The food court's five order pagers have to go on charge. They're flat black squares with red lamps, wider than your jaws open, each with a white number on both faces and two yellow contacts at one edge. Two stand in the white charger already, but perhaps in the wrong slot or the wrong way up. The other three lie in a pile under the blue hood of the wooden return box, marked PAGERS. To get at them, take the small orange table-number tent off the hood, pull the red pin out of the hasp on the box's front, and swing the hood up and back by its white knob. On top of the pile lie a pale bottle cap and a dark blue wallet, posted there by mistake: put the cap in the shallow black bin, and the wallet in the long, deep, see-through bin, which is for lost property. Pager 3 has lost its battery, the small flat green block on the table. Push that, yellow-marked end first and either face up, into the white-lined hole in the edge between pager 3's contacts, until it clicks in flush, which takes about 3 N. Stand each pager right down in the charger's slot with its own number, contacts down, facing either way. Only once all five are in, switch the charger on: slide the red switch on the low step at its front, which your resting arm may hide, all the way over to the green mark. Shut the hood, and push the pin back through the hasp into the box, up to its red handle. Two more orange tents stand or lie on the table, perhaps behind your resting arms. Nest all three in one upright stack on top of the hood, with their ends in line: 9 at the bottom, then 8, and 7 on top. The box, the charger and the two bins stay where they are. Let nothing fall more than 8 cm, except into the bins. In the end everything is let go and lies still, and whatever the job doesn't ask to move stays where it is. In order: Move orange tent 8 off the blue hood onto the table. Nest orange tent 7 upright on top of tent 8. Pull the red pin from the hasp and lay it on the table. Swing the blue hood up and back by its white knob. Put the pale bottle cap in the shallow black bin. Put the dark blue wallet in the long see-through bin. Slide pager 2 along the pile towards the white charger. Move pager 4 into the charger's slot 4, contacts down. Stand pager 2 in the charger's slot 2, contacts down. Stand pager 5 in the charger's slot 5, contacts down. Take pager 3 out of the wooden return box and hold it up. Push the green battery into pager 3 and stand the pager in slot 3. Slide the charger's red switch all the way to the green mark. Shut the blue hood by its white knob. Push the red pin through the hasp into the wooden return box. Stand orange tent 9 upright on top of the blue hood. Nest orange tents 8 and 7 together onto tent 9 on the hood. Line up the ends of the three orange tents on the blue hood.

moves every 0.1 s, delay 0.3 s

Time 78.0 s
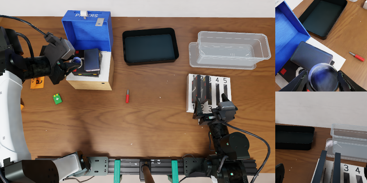C571 R566652298490509599599497510092 L454629323559563551558511420034

L520521521490478497500
L524521525492478498500
L512519516492481498500
L511520518492481499500
L515523523493480500500
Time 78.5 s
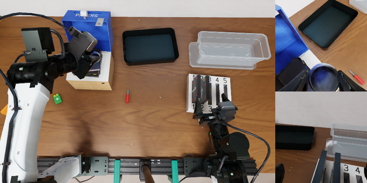C571 R566652298490509599599497510092 L469633331550563559574505433034

L523526528493480500500
L512526521492483501500
L509526523493482501500
L513522528496482501500
L520523533496481501500
